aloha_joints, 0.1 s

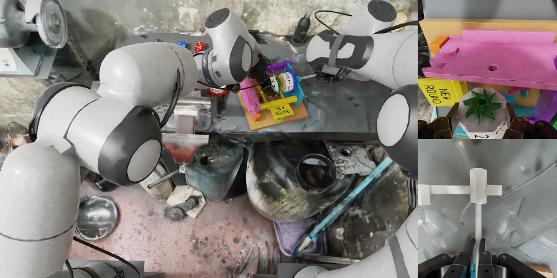R joints -8 32 2 -109 5 152 62, 680 -378 85, 20 3 -98, -94 -27 -20, 8. L joints -22 49 -15 -83 -29 145 -117, 619 -203 92, 1 -53 -85, 95 26 -15, 63. Camera 72 -2 922, 39 0 -92, 2 -100 1
[-0.392, 0.859, -0.263, -1.441, -0.504, 2.532, -2.047, 0.71, -0.146, 0.551, 0.032, -1.902, 0.094, 2.648, 1.075, 0.09]

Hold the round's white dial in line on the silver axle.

[-0.396, 0.912, -0.265, -1.384, -0.501, 2.536, -2.039, 0.25, -0.146, 0.551, 0.032, -1.902, 0.094, 2.648, 1.075, 0.00]
